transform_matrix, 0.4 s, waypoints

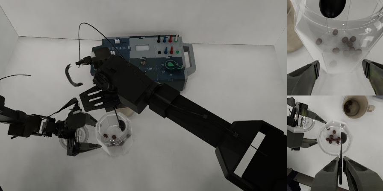R 284 73 258, 9 9 -99, 41 -91 -4, 2. L 271 148 56, 6 -80 -59, -99 -10 2, 66. Camera -4 -13 869, 47 1 -88, 3 -100 0
right matrix: 0.908 0.409 0.092 0.284 0.402 -0.912 0.085 0.073 0.119 -0.040 -0.992 0.258; gripper: 0.002
left matrix: 0.078 -0.995 0.063 0.271 -0.590 -0.097 -0.802 0.148 0.804 0.025 -0.595 0.056; gripper: 0.066

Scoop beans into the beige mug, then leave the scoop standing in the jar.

right matrix: 0.865 0.494 0.089 0.284 0.486 -0.869 0.092 0.065 0.122 -0.036 -0.992 0.196; gripper: 0.000
left matrix: 0.077 -0.995 0.063 0.271 -0.590 -0.097 -0.802 0.148 0.804 0.025 -0.594 0.056
